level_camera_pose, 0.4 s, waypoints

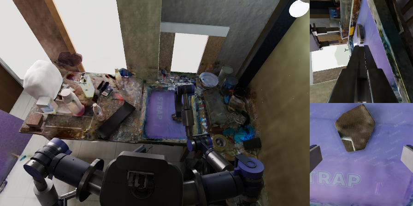R 198 1219 690, 10 99 5, 2 5 -100, 90. L -4 1235 424, 68 31 66, -22 95 -21, 0. Camera 1371, 2 85 53, 100 -2 0
R550805422510599505502505400090 L499809356568531566478595479000

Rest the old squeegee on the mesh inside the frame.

R550803422510599506502506400090 L499810356569532565478595478000
